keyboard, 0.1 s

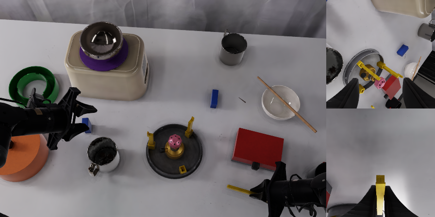R 250 928 193, -49 86 15, -29 0 -96, 8. L -190 773 347, 60 71 37, 44 -68 59, 48. Camera 981, 0 90 44, 100 0 0

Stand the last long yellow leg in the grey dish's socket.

R> a4 r2 w1 i3 q2 l1 x8
